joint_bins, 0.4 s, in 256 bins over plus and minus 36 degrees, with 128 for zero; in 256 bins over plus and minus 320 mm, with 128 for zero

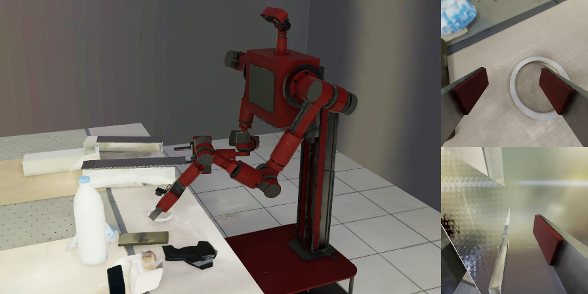R joints 107 -107 -140 -83 -82 69 -17, 479 -71 107, 96 -27 2, -2 0 100, 52. L joints -113 -104 97 -100 -6 88 24, 668 264 39, 52 -37 -77, -57 -82 0, 67. Torso joints 565. Base. Head 0 45. Camera 1077 1843 875, -36 -87 -34, -92 38 0

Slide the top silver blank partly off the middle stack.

128 128 127 133 127 128 133 141 130 129 127 131 128 123 130 111 128 128 128 128 128 128
